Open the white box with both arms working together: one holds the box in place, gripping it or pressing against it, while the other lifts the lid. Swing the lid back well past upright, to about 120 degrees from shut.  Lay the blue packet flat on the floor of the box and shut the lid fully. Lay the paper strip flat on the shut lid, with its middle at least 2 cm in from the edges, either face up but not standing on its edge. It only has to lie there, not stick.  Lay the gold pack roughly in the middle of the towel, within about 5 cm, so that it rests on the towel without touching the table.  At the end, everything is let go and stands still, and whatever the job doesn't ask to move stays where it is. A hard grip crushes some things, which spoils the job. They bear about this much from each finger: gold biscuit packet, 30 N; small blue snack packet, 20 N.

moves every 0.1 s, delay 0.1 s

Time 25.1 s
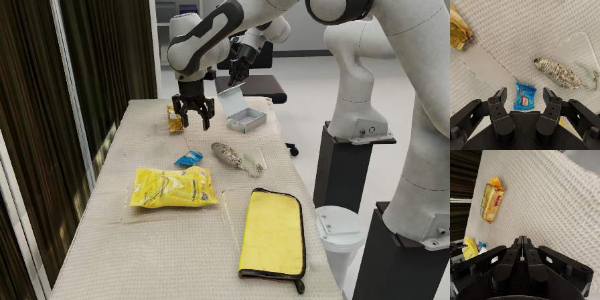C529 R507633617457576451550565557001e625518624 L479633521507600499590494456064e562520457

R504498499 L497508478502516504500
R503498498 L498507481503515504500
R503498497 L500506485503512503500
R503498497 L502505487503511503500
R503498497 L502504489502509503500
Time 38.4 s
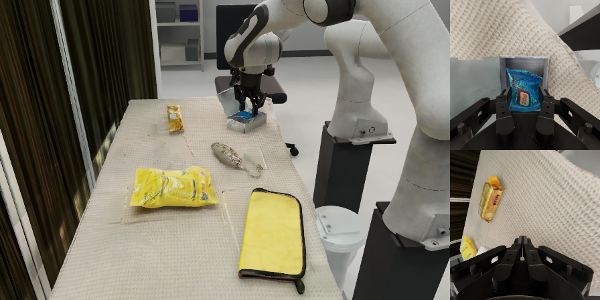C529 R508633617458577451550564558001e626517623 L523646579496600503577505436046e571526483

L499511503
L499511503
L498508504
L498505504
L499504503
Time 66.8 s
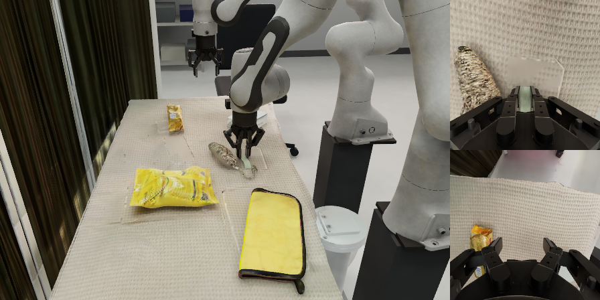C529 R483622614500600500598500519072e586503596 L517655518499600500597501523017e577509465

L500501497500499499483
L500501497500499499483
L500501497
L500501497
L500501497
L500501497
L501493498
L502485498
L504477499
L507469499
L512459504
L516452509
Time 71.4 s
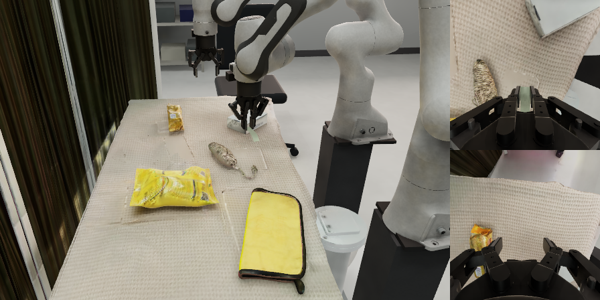C529 R483622614500600500598500519072e586503596 L521635531502600505591496542017e588502463

L494507551503471495490
L494506550502471495490
L493506550502471495490
L492506549502471495490
L491507549502471496490
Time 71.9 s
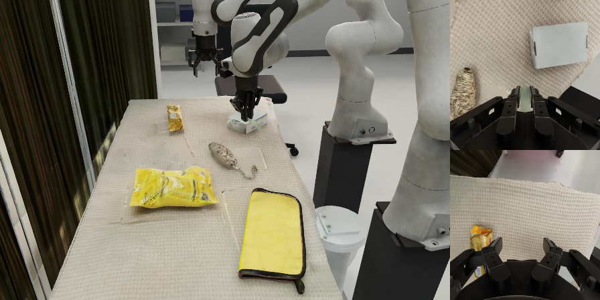C529 R483622614500600500598500519072e586503596 L521635549505599511571488569017e583507469

L491507548502470496490
L491507548502470496490
L491507549502470496490
L491507549502471496490
L491508547502473497490
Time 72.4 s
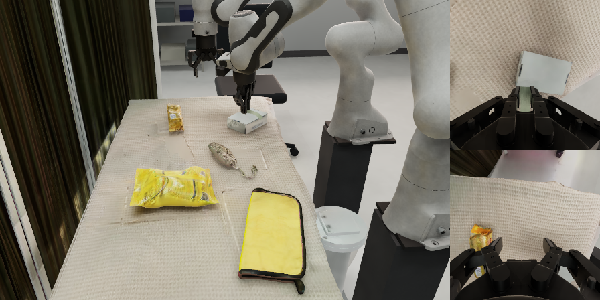C529 R483622614500600500598500519072e586503596 L520635565506598518543481588017e581512476

L491510544502474497490
L491516535501480498490
L491520527501484499490
L491524518501490500490
L491526512500493501490
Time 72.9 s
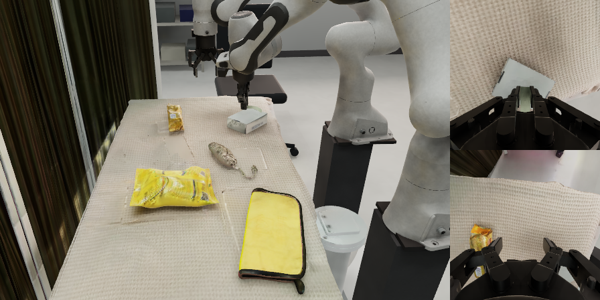C529 R483622614500600500598500519072e586503596 L519637576506597522519478596017e579518483

L491521509500495502490
L492514508500496502490
L492508509501496503490
L493504509501497503490
L494504508500497503514
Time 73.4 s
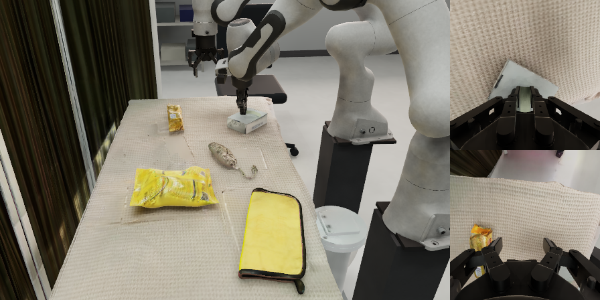C529 R483622614500600500598500519072e586503596 L518642577506597522516477596017e577521485

L494504507500497503512
L495505507500497503512
L495505506500497503505
L494505506500497503500
L494505506500497503500
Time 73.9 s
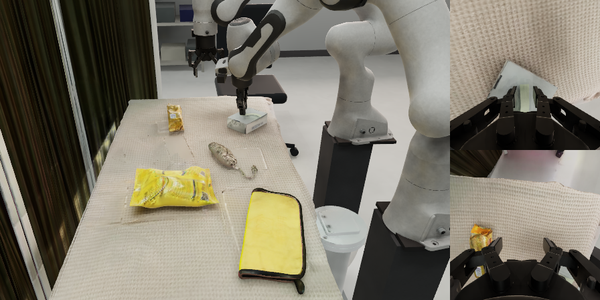C529 R483622614500600500598500519072e586503596 L518642578506597522516477596029e577521485

L494505506500497503500
L494505506500497503500
L494505506500497503500
L496505506
L497504504
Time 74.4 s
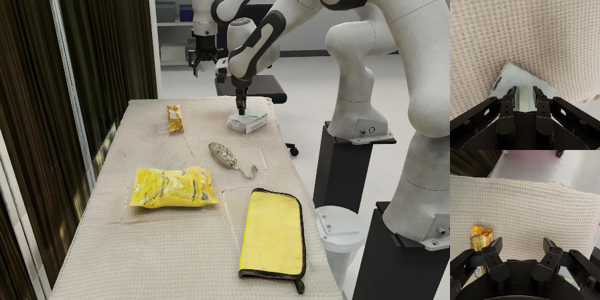C529 R483622614500600500598500519072e586503596 L518642578504597522515477596029e578521485

L497491500
L496478495
L496465487
L499455478
L505459463497501499500
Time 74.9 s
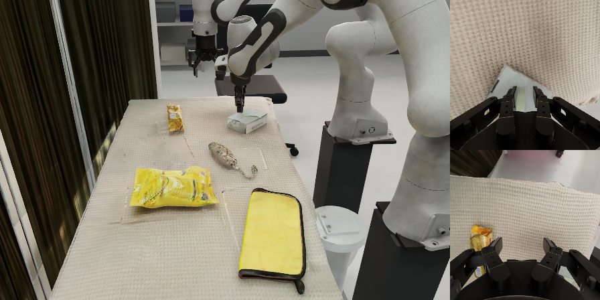C529 R483622614500600500598500519072e586503596 L515639580502597523514477596029e579520485

L510466449496502498500
L514475439495503498500
L514484448495503498500
L516487446495503499500
L517487446495504499500
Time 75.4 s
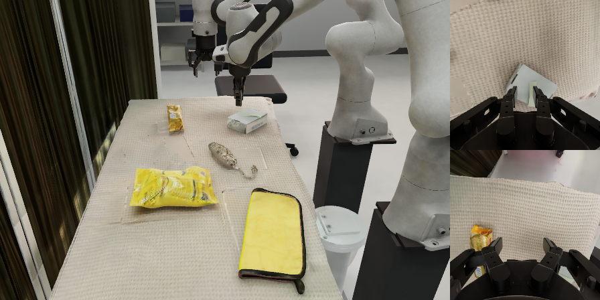C529 R483622614500600500598500519072e586503596 L515629568501598521513479597029e583512478

L518486441495504499500
L516487448496504499500
L516485445496504499500
L516485443496504499500
L517484439495504499500
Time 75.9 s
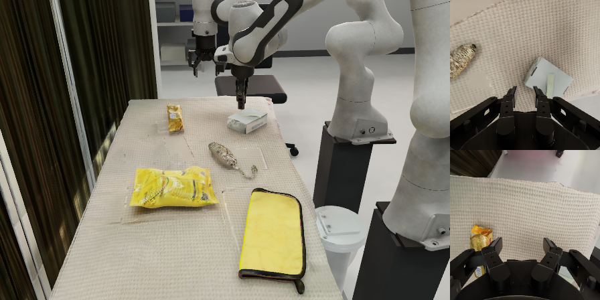C529 R483622614500600500598500519072e586503596 L517626554501598518514482597029e588506471

L516486446496504499500
L517486445496504499500
L518486444495505500500
L518486440495505500500
L517487447495504500500
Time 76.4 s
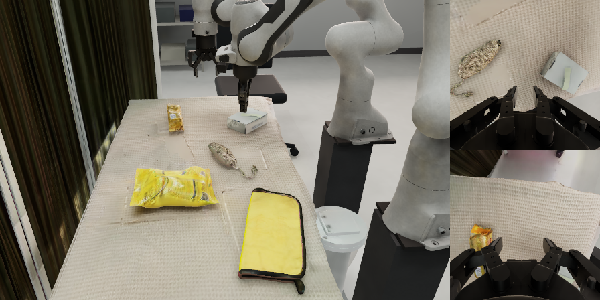C529 R483622614500600500598500519072e586503596 L518622539501599515516485598029e593500464

R497501495 L517487445495504500500
R493501490 L517486443495505500500
R489501485 L517486439494505500500
R489501485 L516488446495505500500
R483502479 L517488445495505500500
